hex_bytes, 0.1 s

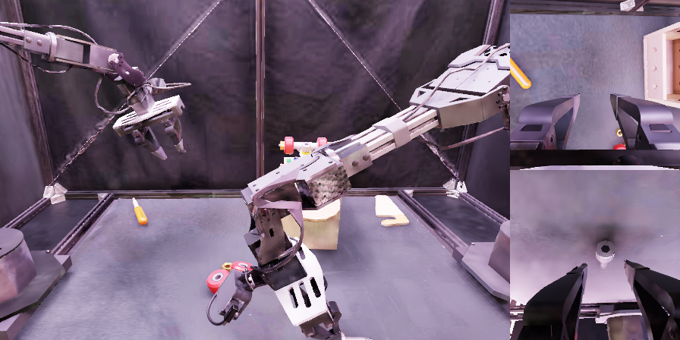R 103 365 364, 44 90 4, -10 0 100, 36. L -186 212 705, 37 87 33, 93 -35 -12, 35. Camera 409, 0 34 94, 100 0 0

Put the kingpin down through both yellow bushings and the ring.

7F38068478008008005E3800800800800800800663
